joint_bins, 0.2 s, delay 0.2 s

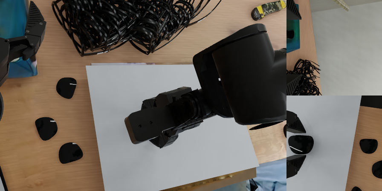R joints -107 -29 112 -132 -83 68 8, 280 -75 78, 0 0 -100, 96 27 0, 50. L joints 7 9 14 -155 14 70 -9, 482 239 240, 95 -13 -30, -14 -99 0, 108. Camera 153 196 759, 26 -34 -90, -10 -94 33

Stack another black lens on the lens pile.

126 129 124 131 126 128 131 156 128 128 128 128 128 128 128 255
